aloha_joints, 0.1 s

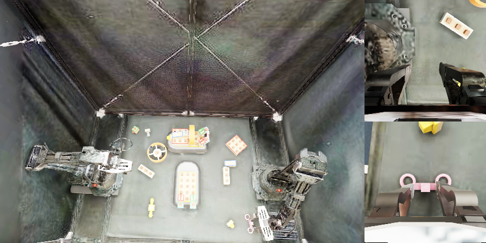R joints 77 -6 59 -35 35 -83, -213 -345 27, -5 34 -94, 99 14 0, 36. L joints 1 -44 43 0 90 -90, -2 335 200, 0 0 -100, 0 -100 0, 45. Camera -219 19 1228, 44 2 -90, 3 -100 0
[0.019, -0.765, 0.748, -0.003, 1.578, -1.574, 0.85, 1.336, -0.111, 1.030, -0.613, 0.607, -1.443, 0.69]

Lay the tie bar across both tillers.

[0.019, -0.765, 0.748, -0.003, 1.578, -1.574, 0.86, 1.333, -0.114, 1.031, -0.612, 0.605, -1.435, 0.59]
